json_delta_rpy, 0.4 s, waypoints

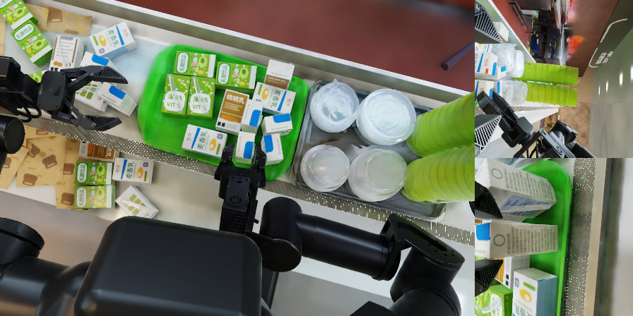R 304 -29 220, 66 6 -75, -9 100 0, 49. L 320 233 362, 16 -99 0, -98 -16 7, 81. Camera 165 -42 1144, 12 3 -99, 25 -97 0

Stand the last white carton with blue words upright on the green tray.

{"right": {"position": {"x": -42.2, "y": -16.9, "z": 74.4}, "rotation": {"roll": -0.3, "pitch": 0.3, "yaw": 10.8}}, "left": {"position": {"x": 0.1, "y": 0.2, "z": -0.2}, "grip": 0.79}}
